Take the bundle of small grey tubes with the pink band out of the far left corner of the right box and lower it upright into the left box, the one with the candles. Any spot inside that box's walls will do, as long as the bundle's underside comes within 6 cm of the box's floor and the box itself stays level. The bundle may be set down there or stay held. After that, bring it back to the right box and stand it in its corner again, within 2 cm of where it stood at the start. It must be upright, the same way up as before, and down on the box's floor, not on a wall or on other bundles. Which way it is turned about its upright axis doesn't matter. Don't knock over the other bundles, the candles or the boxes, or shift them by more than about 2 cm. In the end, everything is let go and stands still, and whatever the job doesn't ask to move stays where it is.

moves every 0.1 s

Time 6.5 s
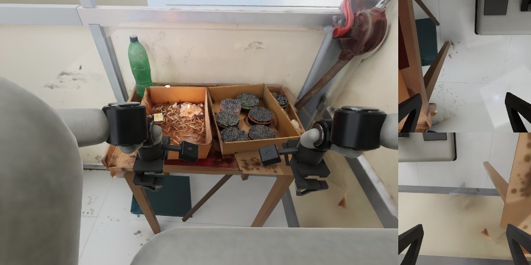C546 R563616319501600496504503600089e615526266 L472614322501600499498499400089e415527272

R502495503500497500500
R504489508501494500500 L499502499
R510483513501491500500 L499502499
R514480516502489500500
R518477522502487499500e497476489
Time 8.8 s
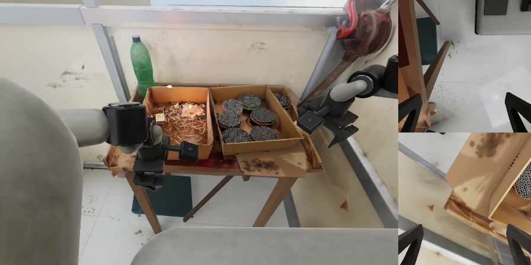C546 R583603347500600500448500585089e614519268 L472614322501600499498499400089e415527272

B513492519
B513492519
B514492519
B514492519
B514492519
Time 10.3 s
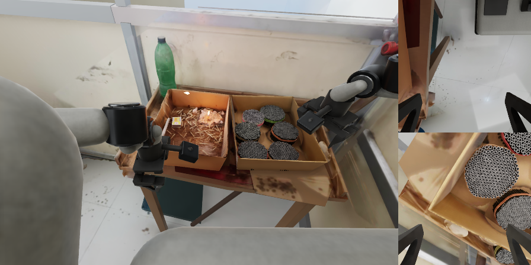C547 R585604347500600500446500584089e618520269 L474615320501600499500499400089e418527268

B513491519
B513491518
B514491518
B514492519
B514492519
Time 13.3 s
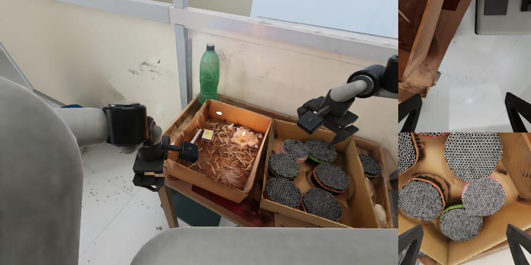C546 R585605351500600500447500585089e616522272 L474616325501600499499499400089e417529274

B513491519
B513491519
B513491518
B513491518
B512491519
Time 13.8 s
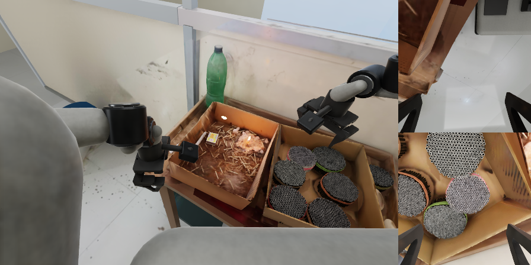C546 R585606347500600500447500585089e616522268 L474617321501600499499499400089e417530270

B512491519
B512492519
B509494513
B506496507
hold
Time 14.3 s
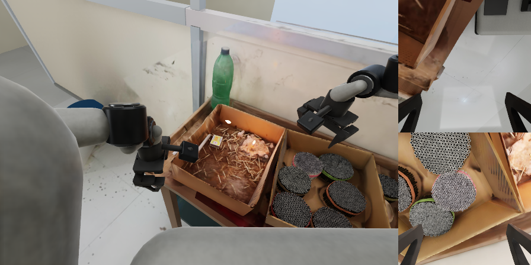C546 R584605348500600500447500585089e616521269 L473616322501600499499499400089e417528271

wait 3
R500502496
R500505491
R500512486
R500518484500499500500
R500527487
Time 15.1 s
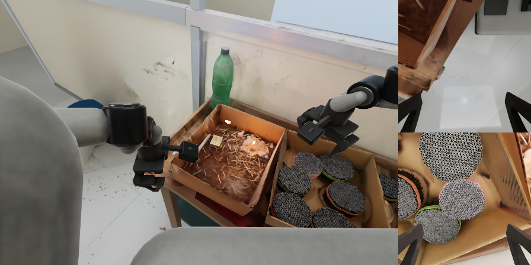C546 R584610343500600499445501584089e617522268 L473616322501600499499499400089e417528271

R500532492
R499535495
R498534498
R499528501
R499523501
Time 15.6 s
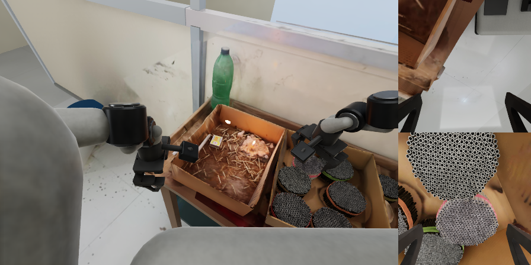C546 R584625341500600499445501583089e617528270 L473616322501600499499499400089e417528271

R499516501
R499512501
R500506501
R500503501
hold
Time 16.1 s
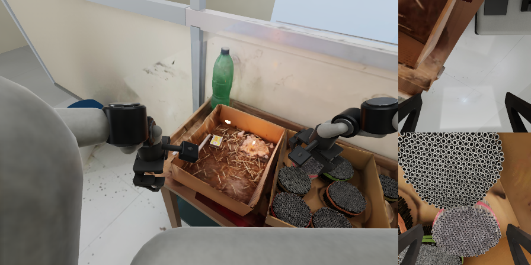C546 R584628341500600499445501583089e617530271 L473616322501600499499499400089e417528271

hold
hold
hold
hold
R500502501
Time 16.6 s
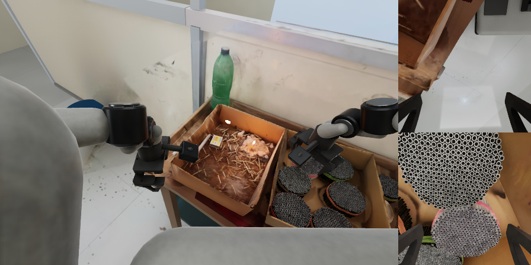C546 R584629341500600500445500584089e617530271 L473616322501600499499499400089e417528271

R500504501
R499506500
R499505500
R500504500
R500505500
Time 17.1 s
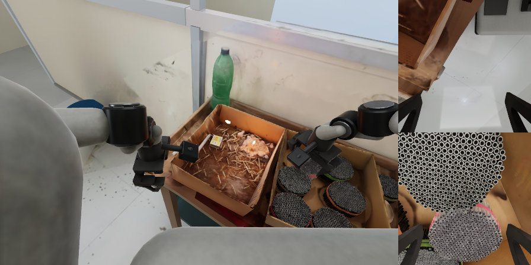C546 R584630341500600500445500584089e616531272 L473616322501600499499499400089e417528271

R499506500
R499505500
R501504500
R502504501
R501505501
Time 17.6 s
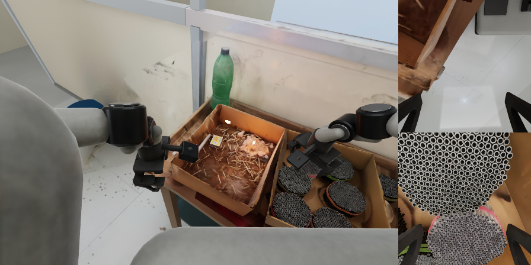C546 R585633341501600500446501584089e616533273 L473616322501600499499499400089e417528271

R500504501
R501502502
R502502503
R503502504
R501501503
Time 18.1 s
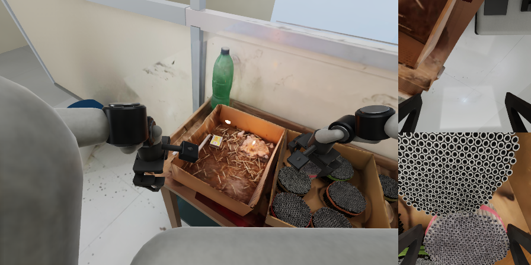C546 R586635342501600499446501584089e616534273 L473616322501600499499499400089e417528271

R502501502
R502501503
R503502503
R502501503
R502501503
